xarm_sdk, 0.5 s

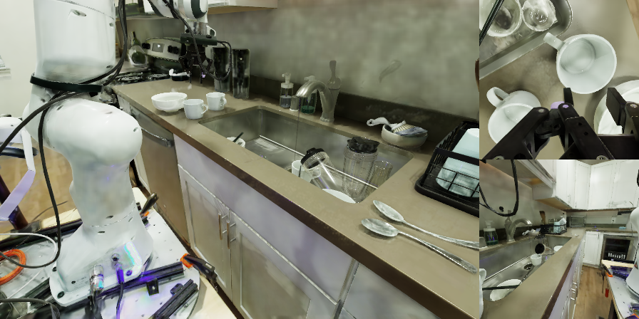R 480 414 158, -9 5 -99, -88 47 10, 41. Camera -27 -498 352, 55 67 -49, 77 -64 -1
arm.set_servo_cartesian([479.9, 414.1, 158.1, 174.2, 0.0, -118.2])
arm.set_gripper_position(392)

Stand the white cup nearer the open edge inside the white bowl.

arm.set_servo_cartesian([492.3, 399.4, 88.5, 174.1, 0.0, -118.3])
arm.set_gripper_position(388)
